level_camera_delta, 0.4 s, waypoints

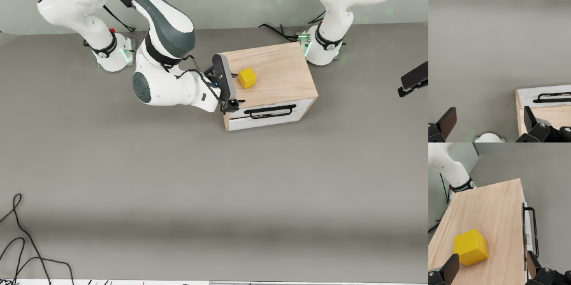R 60 637 418, 69 61 38, 25 29 -92, 87. L 444 444 273, 2 100 8, -100 3 -5, 89. Camera 930, -4 94 34, 100 4 0

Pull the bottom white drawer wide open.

R500569416564533531470 L500500500
